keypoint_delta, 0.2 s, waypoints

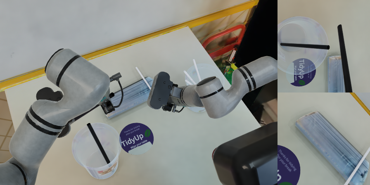R 84 853 510, -26 84 48, 27 -42 87, 15. L -83 659 391, 4 91 41, -44 -36 82, 10. Camera 973, 0 85 53, 100 0 0

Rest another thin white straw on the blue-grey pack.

R498472513529511492490500496 L536568519487492509456494513
